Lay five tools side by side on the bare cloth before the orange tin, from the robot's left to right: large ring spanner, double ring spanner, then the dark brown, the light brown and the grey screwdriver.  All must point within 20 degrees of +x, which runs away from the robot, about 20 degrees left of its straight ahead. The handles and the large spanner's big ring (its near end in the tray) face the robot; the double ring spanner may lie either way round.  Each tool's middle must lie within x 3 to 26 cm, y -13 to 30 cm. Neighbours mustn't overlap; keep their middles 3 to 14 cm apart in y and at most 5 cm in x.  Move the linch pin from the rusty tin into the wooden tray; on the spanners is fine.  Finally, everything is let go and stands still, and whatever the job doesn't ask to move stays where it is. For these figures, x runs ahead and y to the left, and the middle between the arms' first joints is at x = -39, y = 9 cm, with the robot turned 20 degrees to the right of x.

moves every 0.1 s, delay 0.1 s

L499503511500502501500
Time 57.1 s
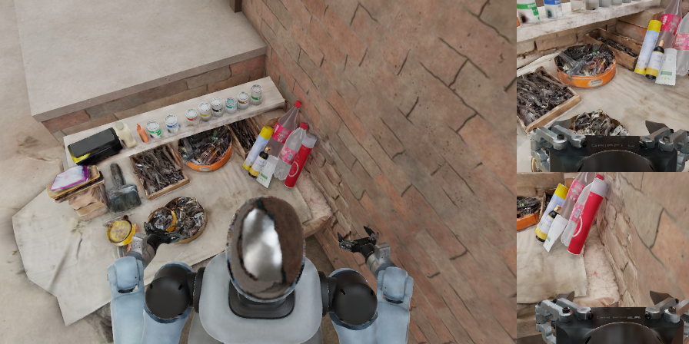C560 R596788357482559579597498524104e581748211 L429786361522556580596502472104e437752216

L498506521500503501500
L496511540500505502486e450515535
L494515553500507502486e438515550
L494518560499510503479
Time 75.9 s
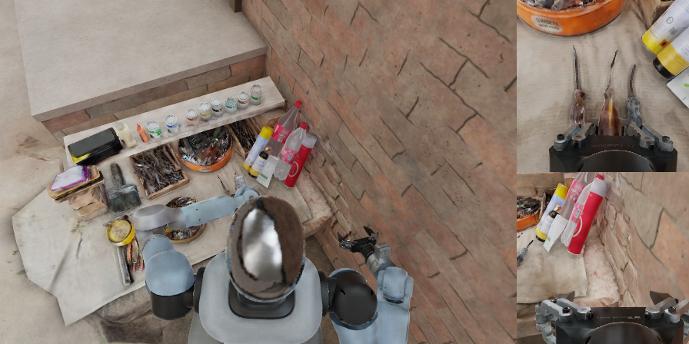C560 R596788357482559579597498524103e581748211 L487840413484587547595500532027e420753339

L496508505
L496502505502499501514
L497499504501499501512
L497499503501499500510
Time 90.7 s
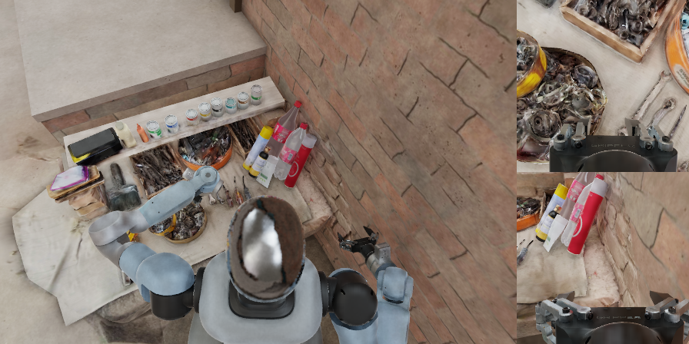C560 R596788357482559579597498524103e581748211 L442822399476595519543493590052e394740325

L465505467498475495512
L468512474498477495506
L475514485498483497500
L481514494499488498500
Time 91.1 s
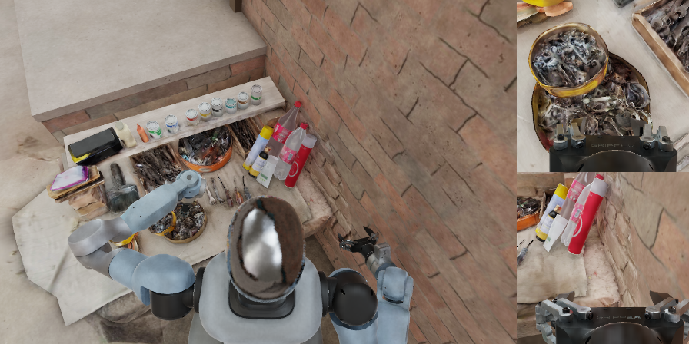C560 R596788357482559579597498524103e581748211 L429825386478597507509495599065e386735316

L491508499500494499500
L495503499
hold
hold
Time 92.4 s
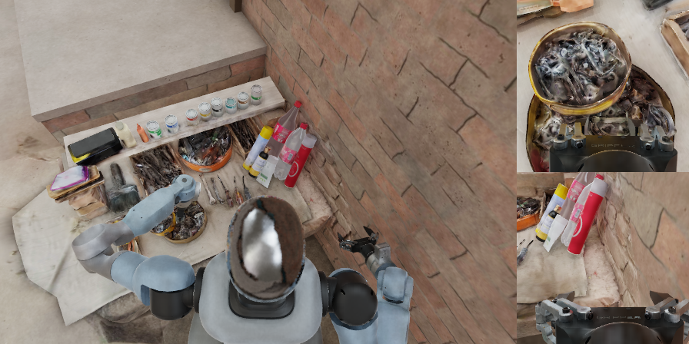C560 R596788357482559579597498524103e581748211 L422837384476597501498498600055e387739314

L501501499500501500460
L501501499500501500460
L500501499499500500460
hold
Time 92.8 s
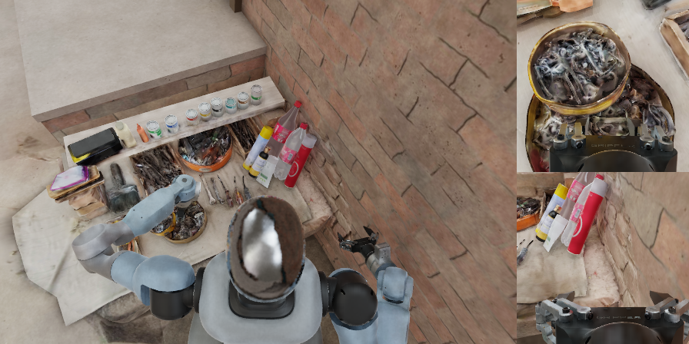C560 R596788357482559579597498524103e581748211 L422837384476597501498498600055e387739314

hold
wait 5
L506494499501502499490
L512487499501504499490
L515471507503512499490
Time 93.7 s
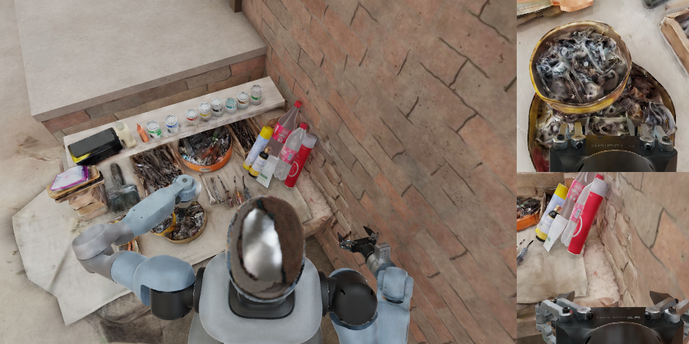C560 R596788357482559579597498524103e581748211 L424837383477597501500499600055e387738315

L515459518505520500490
L493461536505523503490
L474471548503524505490
L457483556503523506490
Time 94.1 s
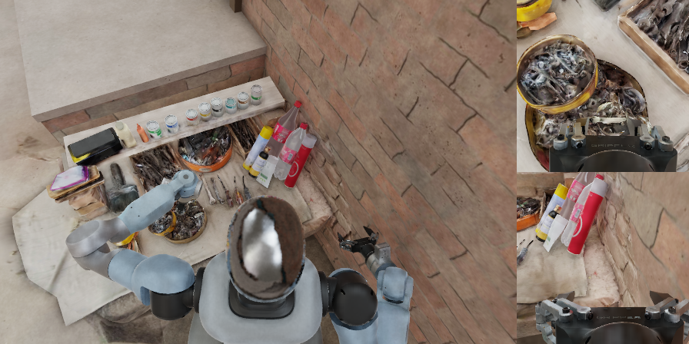C560 R596788357482559579597498524103e581748211 L425825392477597511529496596055e385734316

L455492557504522506490
L453498555503522507490
L453499554503522507490
L456502553503521506490
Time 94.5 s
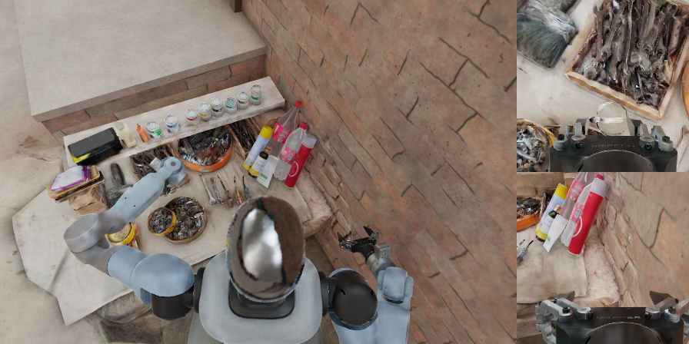C560 R596788357482559579597498524103e581748211 L409823413475594523561496579055e385730319

L458505550502520506490
L469513539502516505490
L477519528502512504490
L488522513500506502490
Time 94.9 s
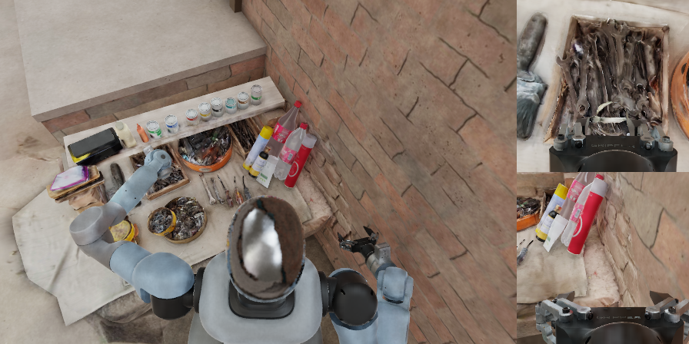C560 R596788357482559579597498524103e581748211 L396827431477591533581499559055e387730324

L493518506
L497512504
L498509501
L498503502501500500515
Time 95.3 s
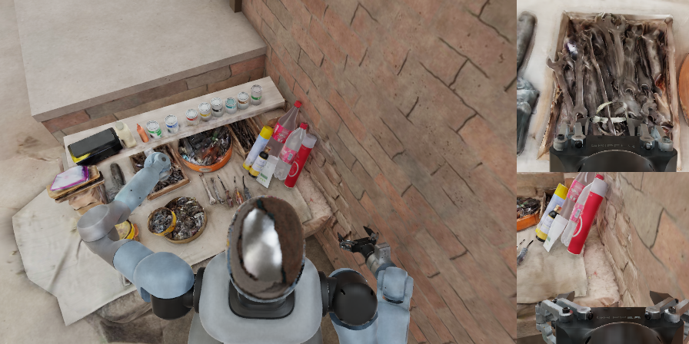C560 R596788357482559579597498524103e581748211 L394834433477591533583501556055e390732327

L499500502501500500515
L499498502501500500514
L498498502501500500505
L498497502
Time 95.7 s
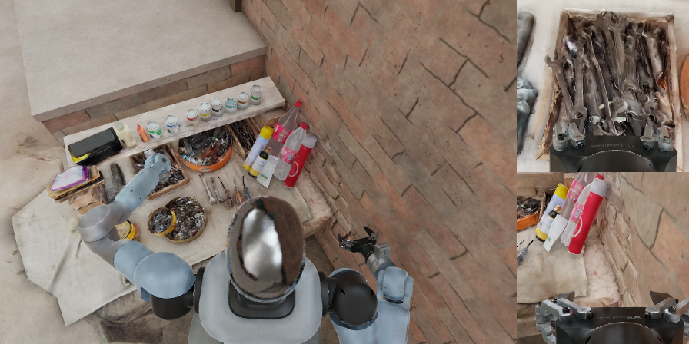C560 R596788357482559579597498524103e581748211 L394835433477591534583500556068e390732327

L499497502
L500498502
L500498502
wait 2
L501489498
L502478496
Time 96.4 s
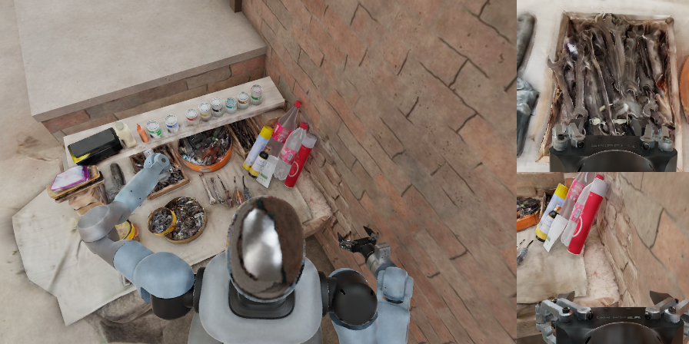C560 R596788357482559579597498524103e581748211 L393834433477591534583500556069e389732326

L505461488
L510451479
L513453474
L517460471
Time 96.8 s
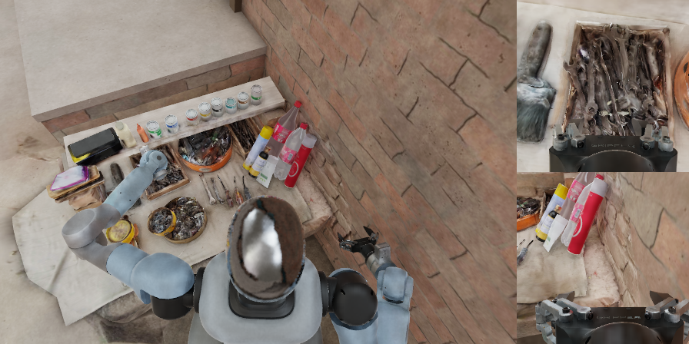C560 R596788357482559579597498524103e581748211 L394820426476591533582501557069e383726320

L515472475
L512479481
L507490490
L502496496
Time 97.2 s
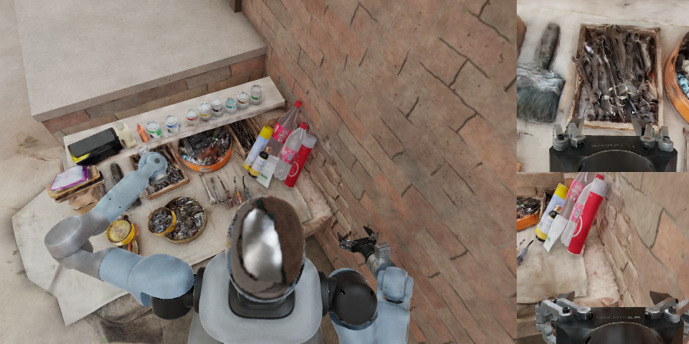C560 R596788357482559579597498524103e581748211 L399809418477591534583500556069e378720313

hold
hold
hold
hold
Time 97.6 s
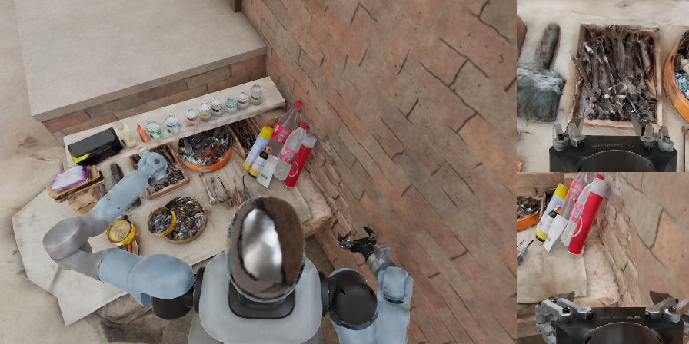C560 R596788357482559579597498524103e581748211 L399808417477591534583500556069e378720312

hold
hold
hold
hold
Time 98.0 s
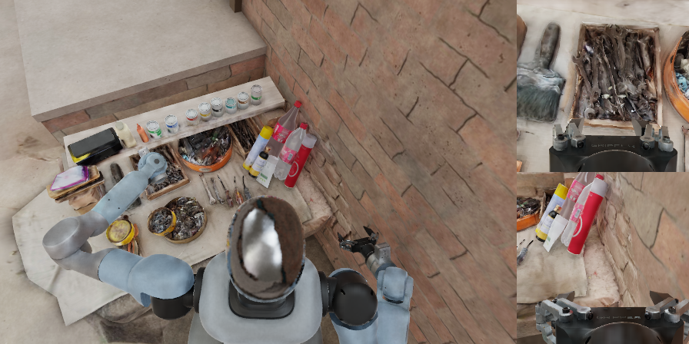C560 R596788357482559579597498524103e581748211 L399808417477591534583500556069e378720312

hold
hold
hold
hold
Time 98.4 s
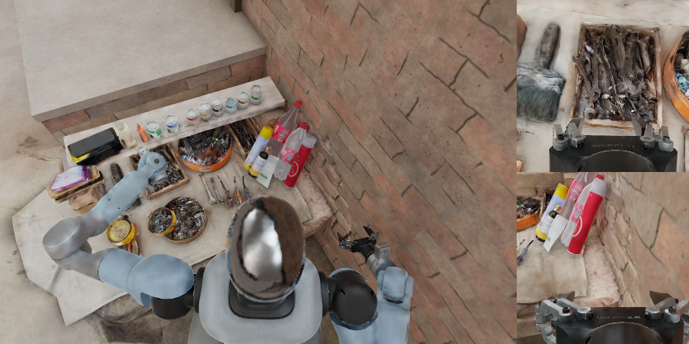C560 R596788357482559579597498524103e581748211 L399808417477591534583500556069e378720312

hold
hold
hold
hold
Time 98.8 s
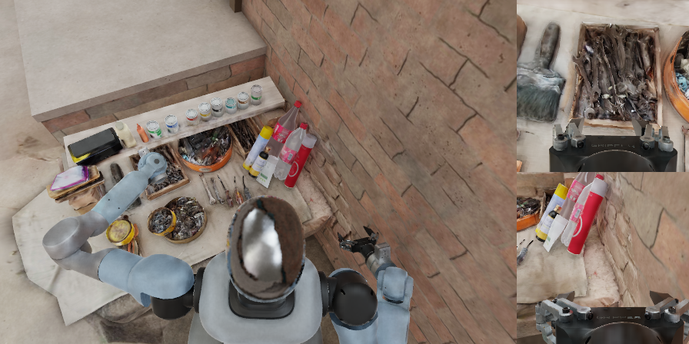C560 R596788357482559579597498524103e581748211 L399808417477591534583500556069e378720312

done
